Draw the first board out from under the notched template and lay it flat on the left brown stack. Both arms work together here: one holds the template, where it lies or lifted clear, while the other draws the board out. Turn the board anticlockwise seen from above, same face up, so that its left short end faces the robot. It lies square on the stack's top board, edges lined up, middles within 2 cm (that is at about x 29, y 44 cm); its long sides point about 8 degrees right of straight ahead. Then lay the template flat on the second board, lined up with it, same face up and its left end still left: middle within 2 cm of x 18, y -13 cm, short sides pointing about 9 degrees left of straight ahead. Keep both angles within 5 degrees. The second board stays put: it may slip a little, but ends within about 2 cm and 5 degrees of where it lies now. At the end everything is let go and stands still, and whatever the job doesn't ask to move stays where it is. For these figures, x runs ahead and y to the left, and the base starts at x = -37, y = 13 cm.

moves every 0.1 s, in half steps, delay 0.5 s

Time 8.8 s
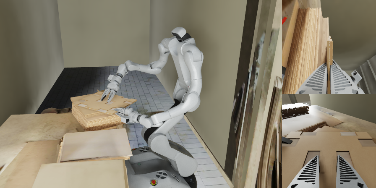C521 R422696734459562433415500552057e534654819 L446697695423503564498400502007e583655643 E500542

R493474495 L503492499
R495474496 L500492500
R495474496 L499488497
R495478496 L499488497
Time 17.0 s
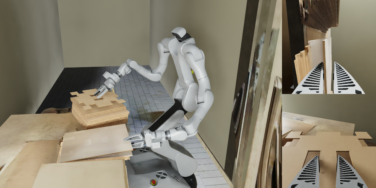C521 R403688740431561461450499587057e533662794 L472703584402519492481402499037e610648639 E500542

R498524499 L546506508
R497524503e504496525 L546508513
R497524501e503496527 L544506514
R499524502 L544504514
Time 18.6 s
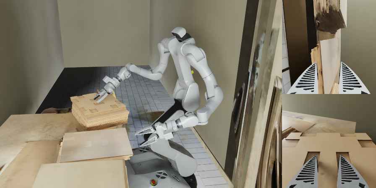C521 R402697739430560461450498587068e535661801 L493698586407537492463407497071e628644647 E500542

hold
R499498502500500500510
R499494502500500500510
R500474500500500500512
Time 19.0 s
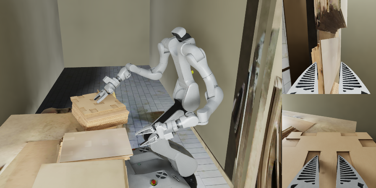C521 R402698739431561460450499586059e535661801 L493698587408537493463407497071e628644647 E500542

R501458498500500500508
R500454496
R500474496
R503480499e490496511
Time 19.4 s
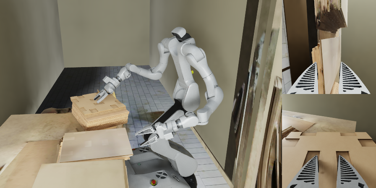C521 R402698739431561461450499586063e535661802 L493699587408538493462407497071e628644647 E500542

R508480503e492494516
R507480509
R509486505
R508490501
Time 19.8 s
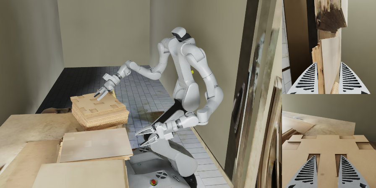C521 R402692740431561461450499587073e533661801 L493699587408538493462407497071e628644647 E500542

R508490501
R508490501e495494519
R508490501e493492525
R502490507
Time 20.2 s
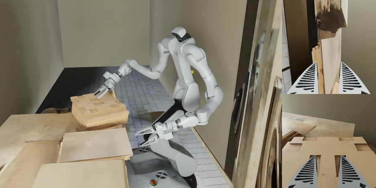C521 R403688740431561461450499587073e531660803 L493699587408538493462407497071e628644647 E500542

R501492503
R501496498
hold
hold
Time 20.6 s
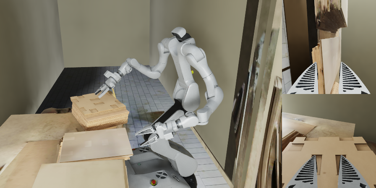C521 R405686740431561461450500587073e531659804 L493699587408538493462407497071e628644647 E500542

hold
hold
hold
hold
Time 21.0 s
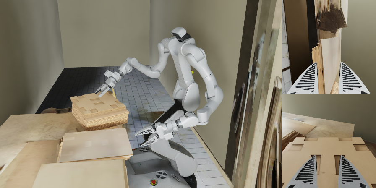C521 R405685741431561461450499587073e531659806 L493699587408538493462407497071e628644647 E500542

hold
hold
hold
hold
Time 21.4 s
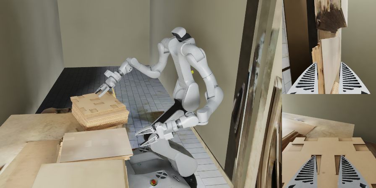C521 R405685741431561461450499587073e531659806 L493699587408538493462407497071e628644647 E500542

hold
hold
hold
hold
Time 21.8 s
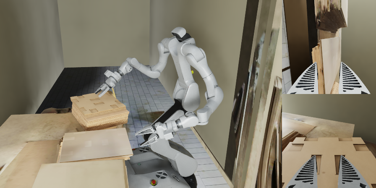C521 R405685741431561461450499587073e531659806 L493699587408538493462407497071e628644647 E500542

done
